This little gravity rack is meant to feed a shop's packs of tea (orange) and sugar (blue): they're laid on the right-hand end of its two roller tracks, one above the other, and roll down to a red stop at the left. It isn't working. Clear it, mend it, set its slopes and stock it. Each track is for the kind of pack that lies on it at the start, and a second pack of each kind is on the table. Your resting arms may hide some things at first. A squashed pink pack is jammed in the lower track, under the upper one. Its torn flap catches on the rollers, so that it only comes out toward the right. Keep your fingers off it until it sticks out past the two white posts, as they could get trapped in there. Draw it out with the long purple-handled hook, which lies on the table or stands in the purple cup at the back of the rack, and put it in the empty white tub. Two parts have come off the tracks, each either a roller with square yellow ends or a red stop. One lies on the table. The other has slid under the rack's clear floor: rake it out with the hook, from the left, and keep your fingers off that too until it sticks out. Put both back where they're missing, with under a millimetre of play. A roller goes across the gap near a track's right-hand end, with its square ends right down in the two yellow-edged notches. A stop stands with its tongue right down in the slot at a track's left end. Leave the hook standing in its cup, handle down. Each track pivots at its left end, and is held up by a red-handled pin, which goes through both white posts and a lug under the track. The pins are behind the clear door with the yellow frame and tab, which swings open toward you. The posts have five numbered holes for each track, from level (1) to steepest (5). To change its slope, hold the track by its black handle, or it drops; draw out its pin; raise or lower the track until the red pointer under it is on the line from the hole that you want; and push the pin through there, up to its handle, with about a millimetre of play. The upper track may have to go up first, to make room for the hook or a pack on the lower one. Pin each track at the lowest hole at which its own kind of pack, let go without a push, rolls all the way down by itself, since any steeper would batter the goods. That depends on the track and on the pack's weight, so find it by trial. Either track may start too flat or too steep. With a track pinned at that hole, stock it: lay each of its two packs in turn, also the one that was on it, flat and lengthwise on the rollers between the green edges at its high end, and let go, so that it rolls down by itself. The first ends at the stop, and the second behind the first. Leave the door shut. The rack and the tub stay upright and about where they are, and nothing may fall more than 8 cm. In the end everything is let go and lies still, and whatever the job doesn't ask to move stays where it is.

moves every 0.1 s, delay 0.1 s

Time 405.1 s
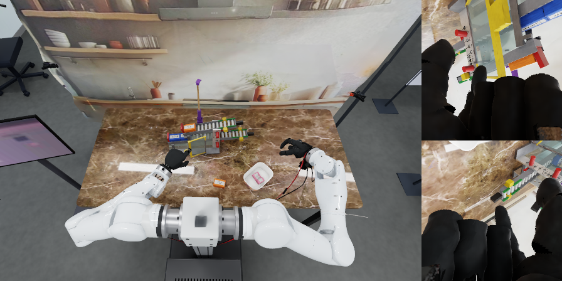C558 R595749391407533516469453417047e614724278 L472770395563570533507452588037e382732298

L482511502491492485500e505506485
L483512503491492485500
L484513504492493485500
L484515506492492485500
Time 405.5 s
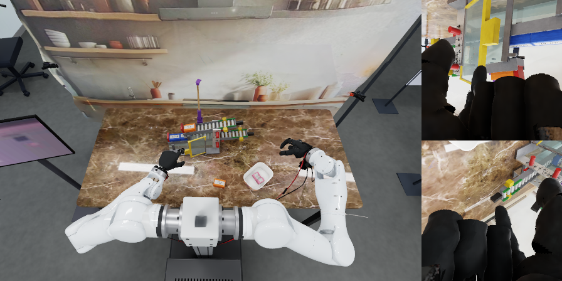C558 R595749391407533516469453417047e614724278 L465774396574559531488466593037e384734293

L485516507492492486500
L488518509492492486500
L489518510493493487500
L493513508495495491500
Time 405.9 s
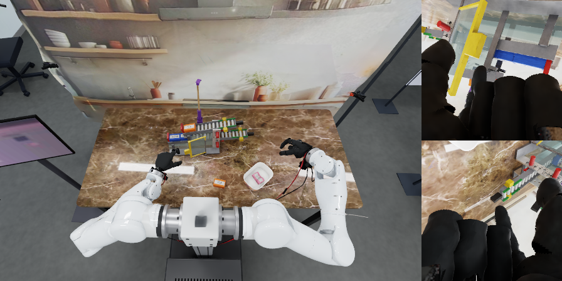C558 R595749391407533516469453417047e614724278 L461781399582547533473482594037e388738291

L495509508497496494500
L497508507497497495500
L497509507497498495500
L498507506498498496500
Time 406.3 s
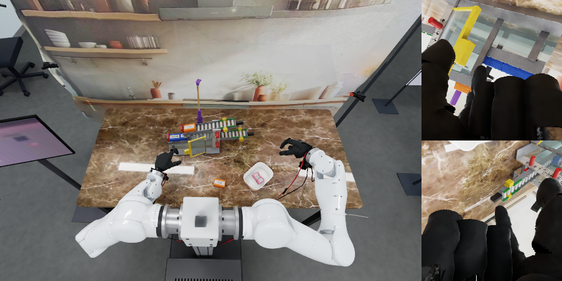C558 R595749391407533516469453417047e614724278 L459785402584542534468489594037e391742291

L497506506499498497500
L498505505499498497500
L498506505498498497500
L499505505498498497500
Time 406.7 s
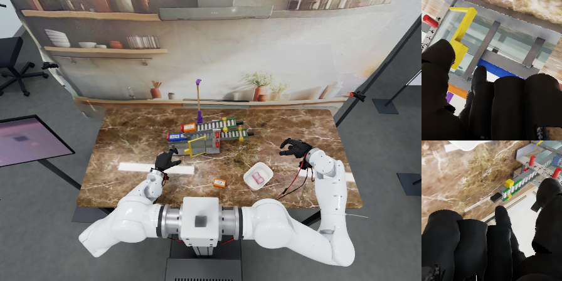C558 R595749391407533516469453417047e614724278 L459787403585540535465493593037e393743291

L499502503
hold
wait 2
L510500505
L521500509
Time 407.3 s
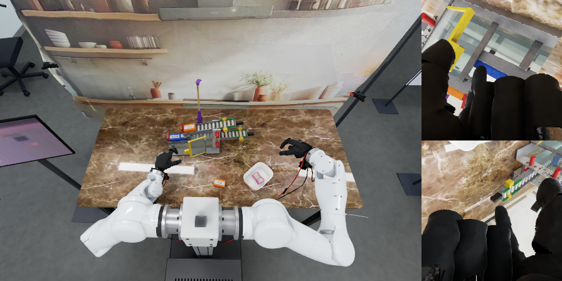C558 R595749391407533516469453417047e614724278 L459788404585539536463494593037e394745292

L527499510
L527499509
L524500492501501499500
L521500476502502499500
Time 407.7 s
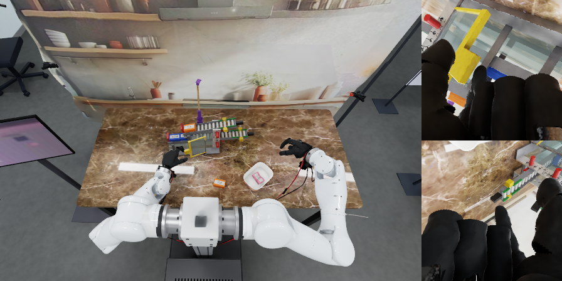C558 R595749391407533516469453417047e614724278 L470788406585538536464494593037e399749293

L517502473
L520502474
L523502473501501500500
L522501476
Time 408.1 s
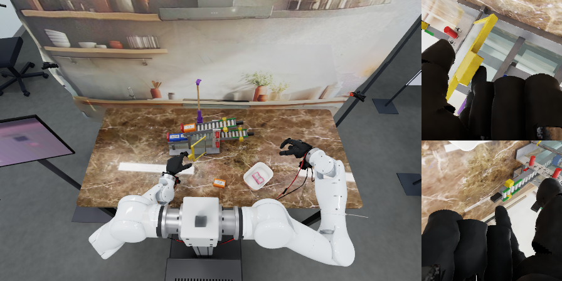C558 R595749391407533516469453417047e614724278 L477788395586538536465492593037e401749289

L525502480501501499500
L530501482502501499500
L528501484
L528502489501502499500
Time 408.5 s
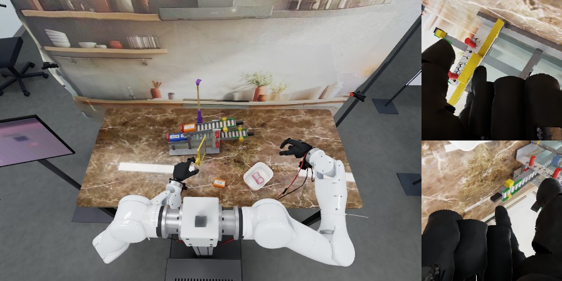C558 R595749391407533516469453417047e614724278 L487788388586536535466490594037e405751286

L534501492
L530501495
L530500500501501499500
L533500504502501499500
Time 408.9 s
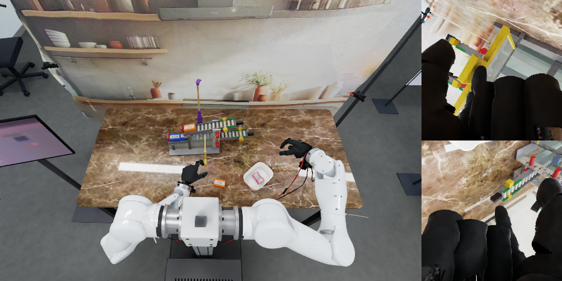C558 R595749391407533516469453417047e614724278 L498789386587535534468489594037e412755287

L530500504
L529500509502501500500
L531500514502502500500
L527499514
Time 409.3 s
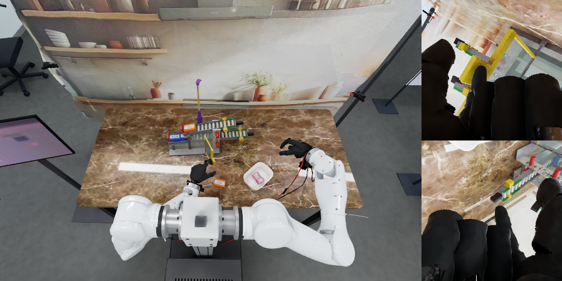C558 R595749391407533516469453417047e614724278 L511789388588533533469488594037e421759291

L524499518502501500500
L525500523503501500500
L521500521
L517499524502501499500
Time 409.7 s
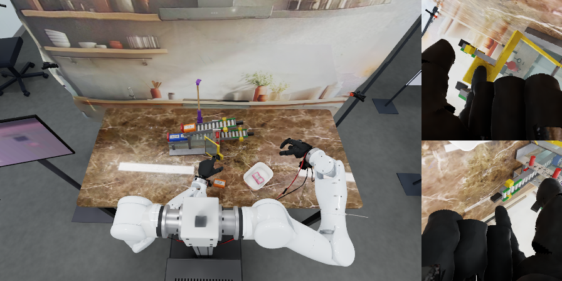C558 R595749391407533516469453417047e614724278 L520789396589532533470486594037e429761298

L515500526
L512499525
L508499517501501500500
L505499514
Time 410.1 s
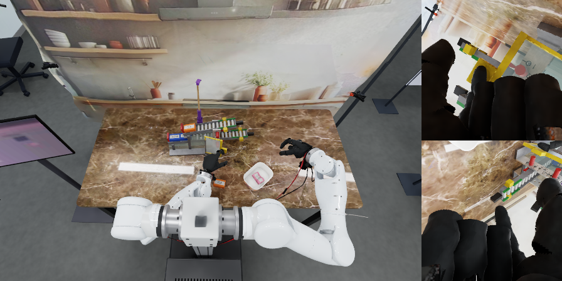C558 R595749391407533516469453417047e614724278 L525789404589531532471484594037e436762305

L503500514
L503499514501500500500
L502499510
L501499508
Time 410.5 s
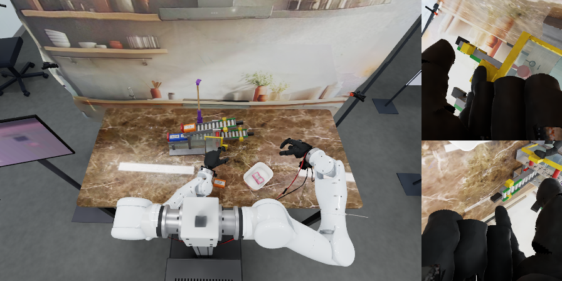C558 R595749391407533516469453417047e614724278 L527789409590531532472484595037e438761309

L501499508
L502499508
L502500508
L501500508501501500500
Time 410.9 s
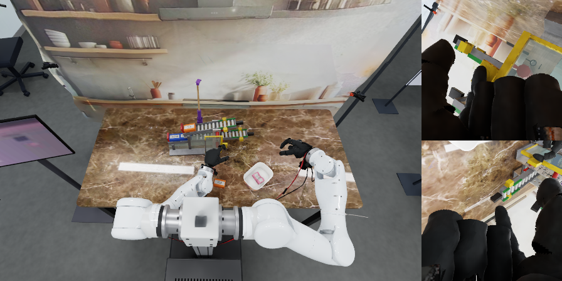C558 R595749391407533516469453417047e614724278 L527789411590531532472484594037e439761311

L500499506
L500499504
L500499503
L499499502
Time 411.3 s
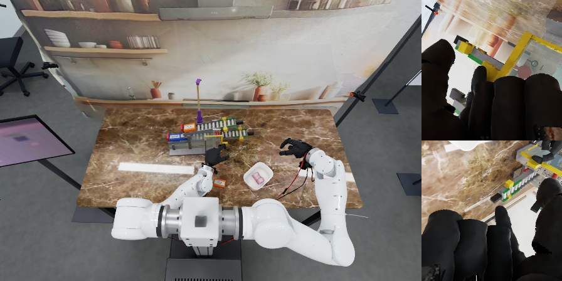C558 R595749391407533516469453417047e614724278 L528789412590530531473483595037e439761311

L499499502
L499499502
L499499502
L499499502
L499499502
L499499502
L499499502
L499499502
L499499502
R486501505502498497500 L497494491500499501500
R472502510504496495500 L494490480
R464501511505493495500 L494489472499499501500
R476501507503495496500 L497495480
R476501506503496496500 L487493486497499503505
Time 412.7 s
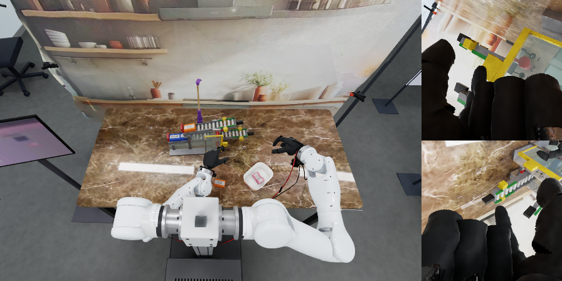C558 R585750395408538512471459413047e615724281 L525786405589532533471483594037e433761305

R470501509505495495500 L473491489495497505505
R464500509506493494500 L466486489495496505500
R476500506504495496500 L478490492497497503500
R475500506504495496500 L478490493496498502500
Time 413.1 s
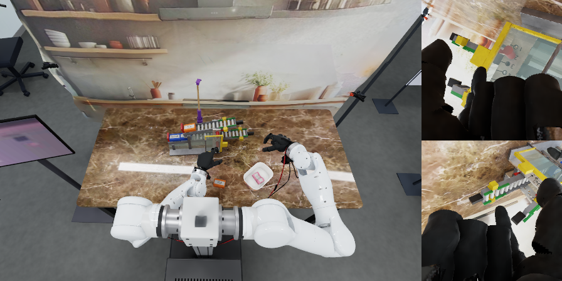C558 R573750399410543509475466409047e616723285 L514782402585540535468488594041e424760301

R470500509506494495500 L471490492492498503500
R464499509506493494500 L464486493491497504500
R476499506504495496500 L477489495495498502500
R475498506505495496500 L477489497494498501500
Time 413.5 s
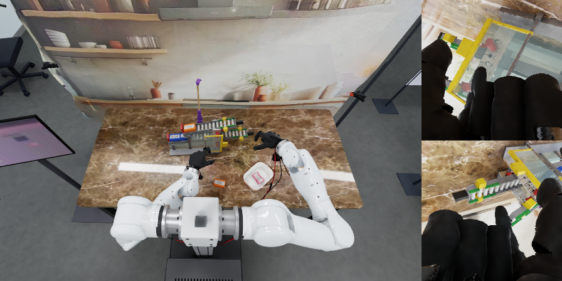C558 R562750402413549505480474405047e616723291 L503778399582547533465496594041e415757298

R470499508507494495500 L470491496490498502500
R463499508507493495500 L464485497490497502500
R475499506504495496500 L476489498494498501500
R475498506505495496505 L477489499494499501505
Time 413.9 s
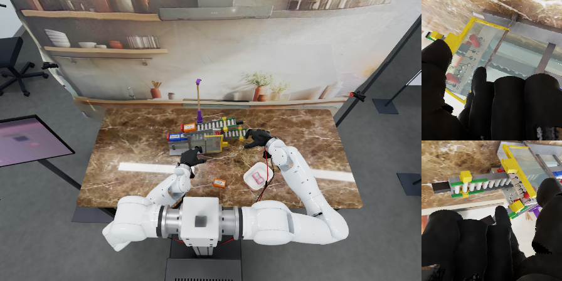C558 R551751406417555503486483402047e614726298 L492774399580553528462507592041e407754297

R470498509507495495505 L470490498490499501505
R463498508507494495500 L464485500491498501500e482489496
R475498506505495497500 L475488501494498501500e492495495
R475498506504495497500 L475490500494498500500
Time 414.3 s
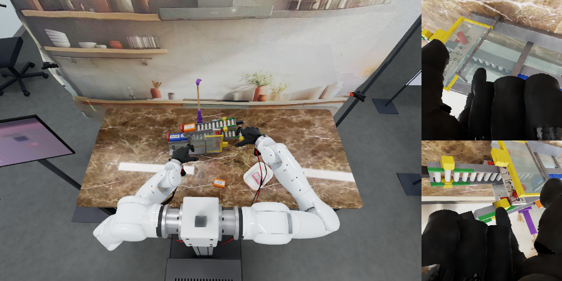C558 R541751409420560503491492401050e611731304 L482771398579558522461519590044e401750297

R471499509506495494500 L469490499492499499500
R464498509507494494500 L462487501491499500500
R475499506504496496500 L474491502494499501500
R476500507504497496500 L474490503496499500500
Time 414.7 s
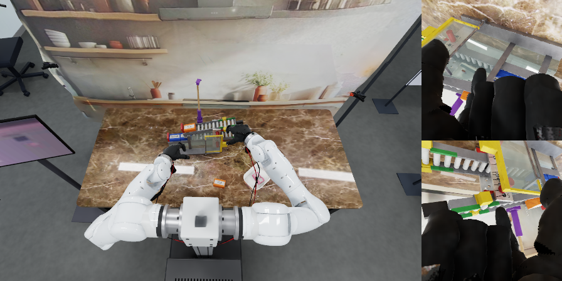C558 R528750412425566502498500400050e605735313 L469767398579560516460530586044e394745297

R472500510506497495500 L470489500493500499500e489490496
R465500510506495495500 L462487502493499500500e488488496
R476500507503496496500 L474491501495499499500
R477500508503497496500 L473492502496500499500
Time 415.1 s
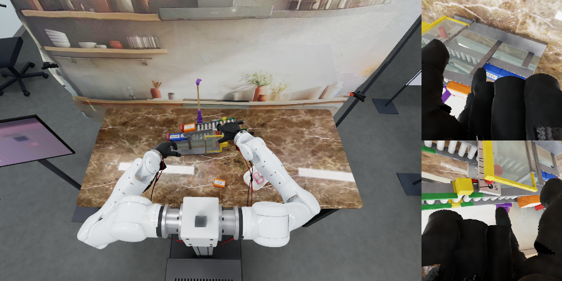C558 R517750416430571502504507400050e598738321 L458763399580560510460539583044e390741296

R472501512504498494500 L469492500495501498500
R465501511504497494500 L461489502496500499500
R477500508503497496500 L473493501497500500500
R478501510502498495500 L472494502498500499500
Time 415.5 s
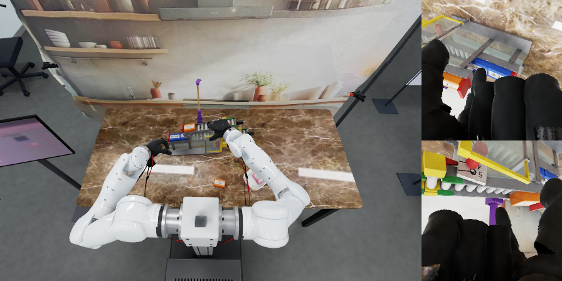C558 R506751421435576504508512401050e590739330 L446759399581558505463545581044e386736295

R474503514502499493500 L468492500498501497500
R466502514502499494500 L460491501498500498500
R478502511501500496500 L473494500
R479503512499500496500 L473494500500501498500
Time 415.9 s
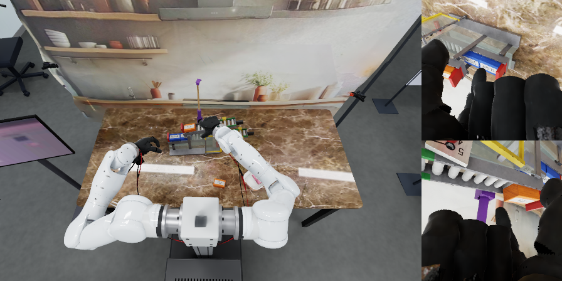C558 R495752426441581505510513401050e581738338 L435756399583555502466549580044e383733292

R476504517498501494500 L469492498502504497500
R471503517498501494500 L462491500502502497500
R480502513499501495500 L473494500
R485504513498502496500 L477496500503501498500
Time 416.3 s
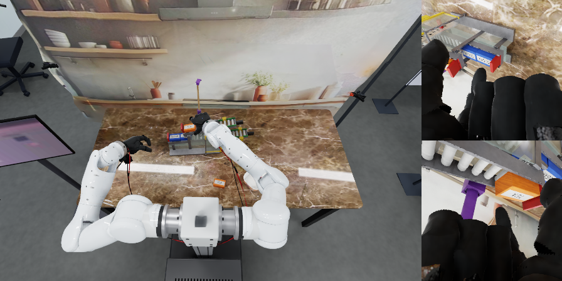C558 R485753432447585503510509401050e571736346 L423752399586551499472549583044e383732290

R487505514497503496500 L480496498504502498500
R488504512497502497500 L480497499503501498500
R491502510497502497500 L485497499503501498500
R493502508498502498500 L487498499502500498500
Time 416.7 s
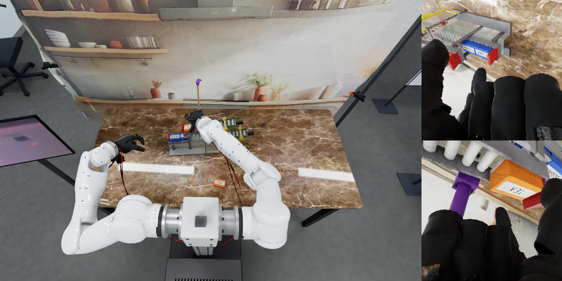C558 R480755436451587500507504400050e563733350 L417750399587549499477544587044e383732289

R494501507499501498500 L490499499502501498500
R496502506498501498500 L492499500
R496501506 L492499500501500499500
R495501506499501499500 L492497500502500499500
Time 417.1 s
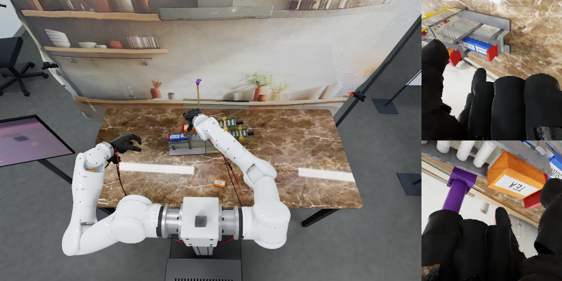C558 R478756438452588499506502400050e559731352 L413749399588547498479543588044e384733289

R495502505499501498500 L492498499502501499500
R497501504 L494499499
R500500503 L497500500
R501500502
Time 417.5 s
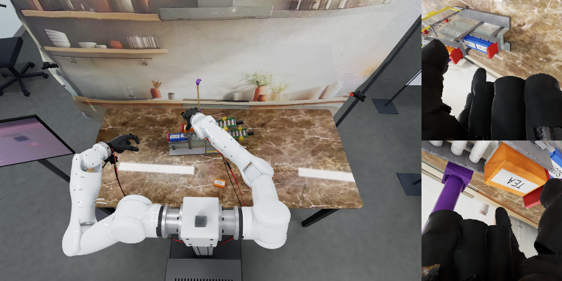C558 R476756440453588498505500400050e556730353 L411749398589546498480542589044e384733288

hold
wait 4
R498508499
R497515499
R496518498
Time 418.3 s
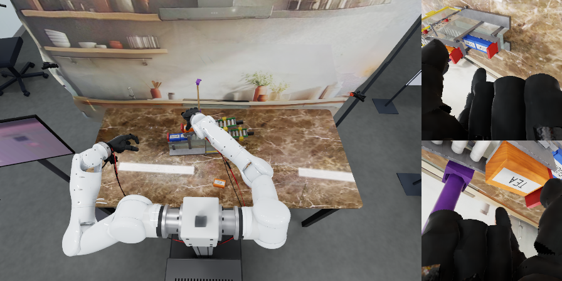C558 R476758440453588499505501400050e556730353 L411749399589546498480542589044e384733289

R498511499
R498509499
R499509499
R498511498
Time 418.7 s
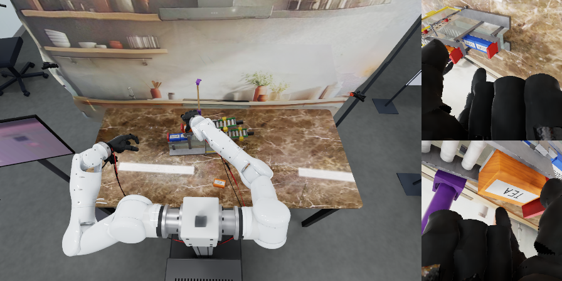C558 R475762440453589498505501400050e555731352 L411749399589546498480542589044e384733289

R498509499
R498509499
R499509499
R499508499
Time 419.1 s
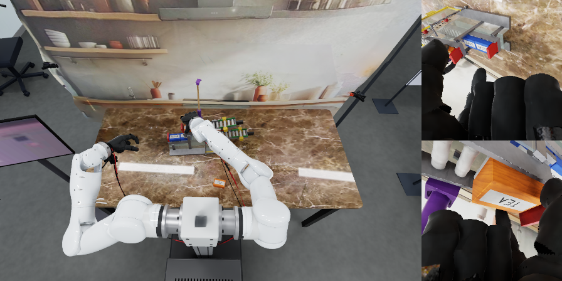C558 R474765440453588498505501400050e554732352 L411749399589546498480542589044e384733289

R500505499499501500495
R500502499499501500495
R500502499499500500489
R500501499500500500489
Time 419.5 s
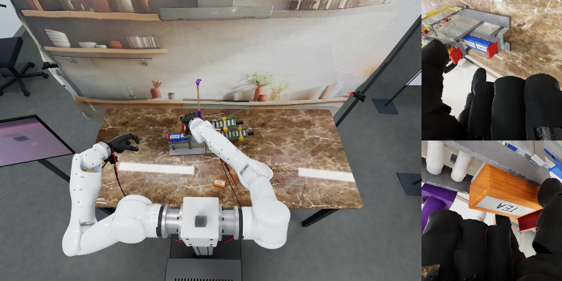C558 R474766440454589498505500400046e553733352 L411749399589546498480542589044e384733289

R500501500500500500489
R501501499499500500489
R501501499499500500495
R501501499499500500495
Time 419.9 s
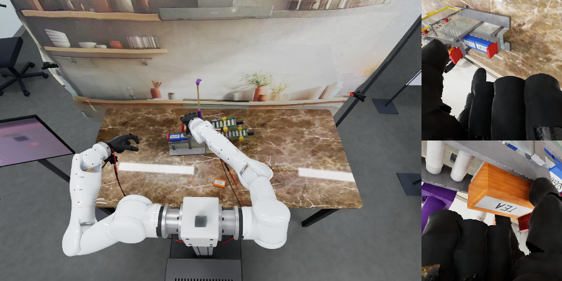C558 R474766440454589498505500400039e553733352 L411749399589546498480542589044e384733289

R501501500500500500495
R501501500500501500505
R501501499
R500501499
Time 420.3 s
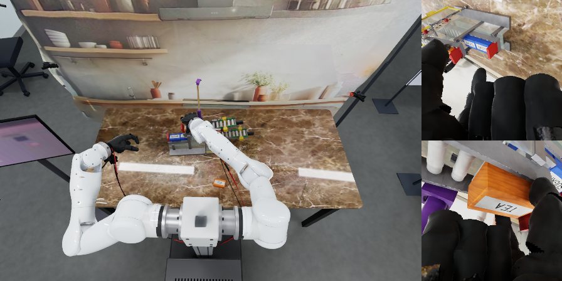C558 R474766440454589499504501400039e553732352 L411749399589546498480542589044e384733289

hold
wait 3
R501487499
R503472498
R514469493504500502500
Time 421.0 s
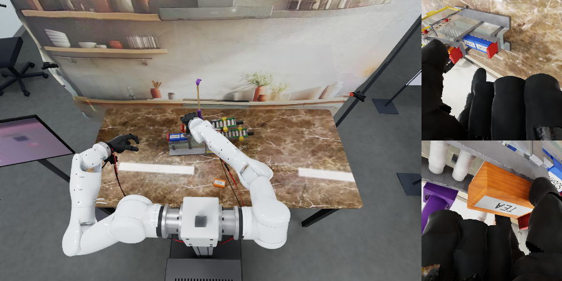C558 R474762439454589498504499400039e556733351 L411749399589546498480542589045e384733289

R523474489507500502500
R529483485506501501500
R517488490504500501500
R519489494503499501500
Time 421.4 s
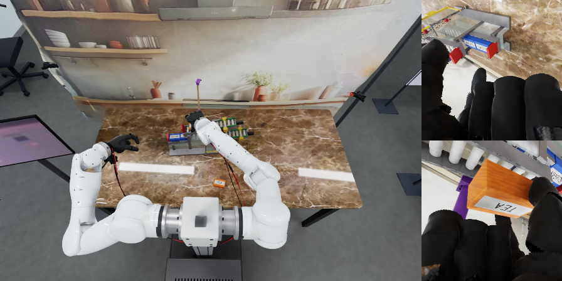C558 R483754434453588505504508400038e566734349 L411749399589546498480542589045e384733289

R528487495503500501500
R535485495503500501500
R522490496
R523493501
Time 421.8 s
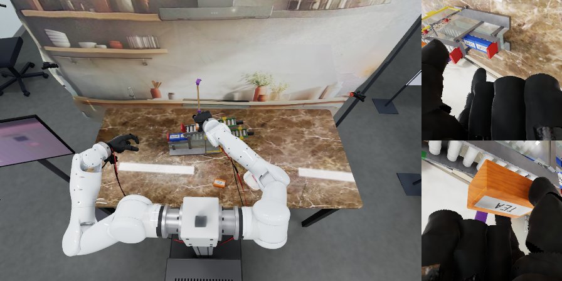C558 R493750432452588508504511401038e575734346 L411749399589546498480542589045e384733289

R529493503499499500500
R538491507498500500500
R524492505
R524496508499500500500
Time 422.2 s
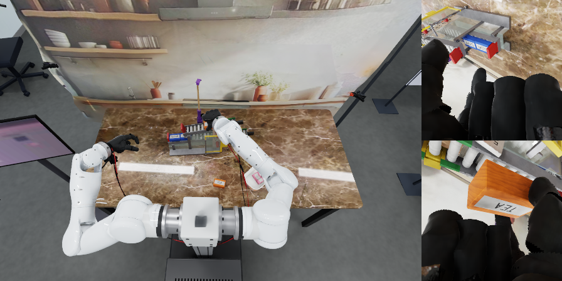C558 R505748433453588506505509401038e582732343 L411749399589546498480542589045e384733289

R528499511497499500500
R536499516497501499500
R524497512
R519499511499501500500
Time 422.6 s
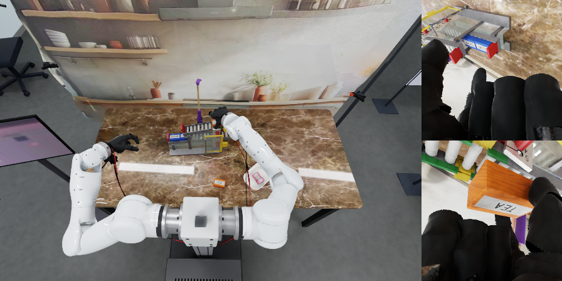C558 R515748436453588502506505400038e586731342 L411749399589546498480542589045e384733289

R516502510498501500500
R517502511
R513501509
R512500508499501500500
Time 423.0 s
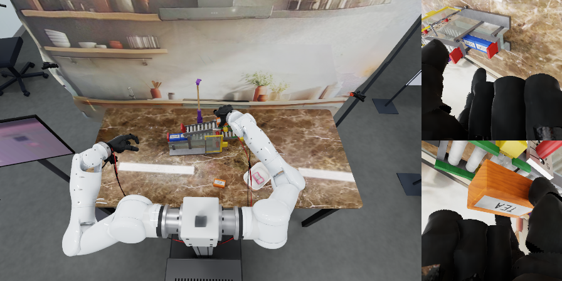C558 R521750440453589500505503400038e588729342 L411749399589546498480542589045e384733289

R510500506
R508499505
R508500505499500500500
R508500505
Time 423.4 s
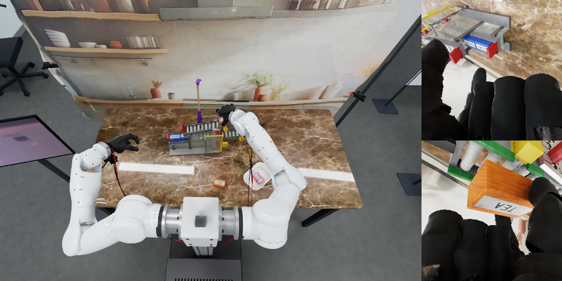C558 R524751441454589499505501400038e588729343 L411749399589546498480542589045e384733289

R508499506
R505498504
R503497502
R502497501
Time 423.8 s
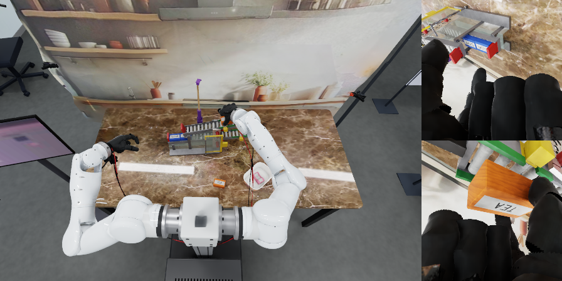C558 R525751442454589498505501400038e588728343 L411749399589546498480542589045e384733289

R502498501
R501498501
R501498501
R501498501
R501498501
R501498501
R501498500
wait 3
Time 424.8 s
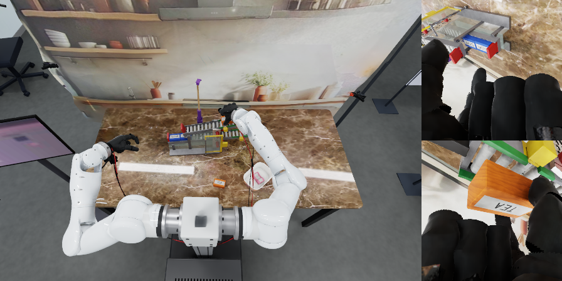C558 R526750442454589499505501400038e588728343 L411749399589546498480542589045e384733289

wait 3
R498503499
R496506499499501500500
R495508499
R496507498
R499508499
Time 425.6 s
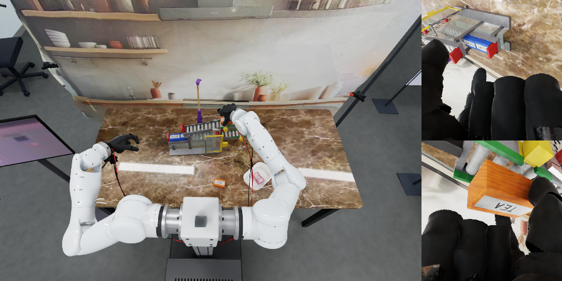C558 R525752442453588499504500400038e588729343 L411749399589546498480542589045e384733289

R500509500
R501509500
R500506499
R500503499
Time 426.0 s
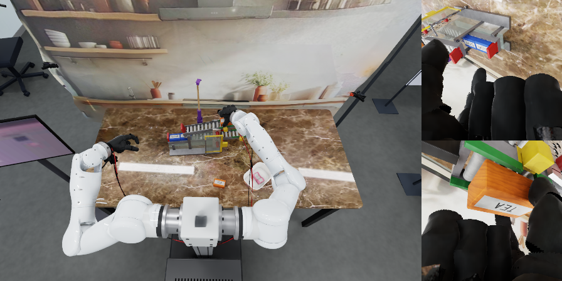C558 R525754442453588499504500400038e588730342 L411749399589546498480542589045e384733289

R500502500
R500502500
R500502500
R500502500
R500502500
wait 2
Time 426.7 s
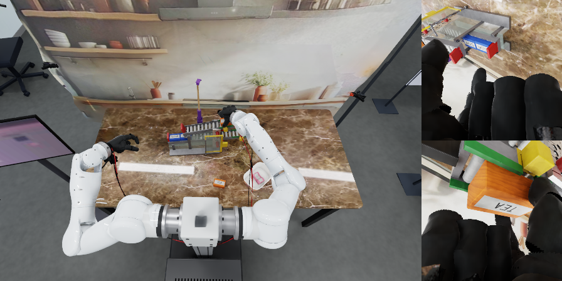C558 R525755442454589499504500400038e588730342 L411749399589546498480542589045e384733289

R500501500500500500521
R500500500500500501521
R500500500500500501510
hold
